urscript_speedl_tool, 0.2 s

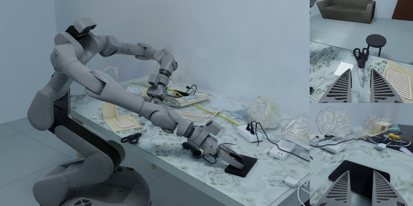R 357 767 1375, 86 50 -12, -14 0 -99, 63. L -45 704 1745, -37 68 -63, -86 1 51, 55. Camera 792, 0 34 94, 100 0 0

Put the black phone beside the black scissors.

speedl(in_tool([0.057, -0.038, 0.018, 0.13, 0.09, -0.08]), a=5) # right
rq_move(121) # right
speedl(in_tool([0.000, 0.000, 0.000, 0.00, 0.00, 0.00]), a=5) # left
rq_move(135) # left
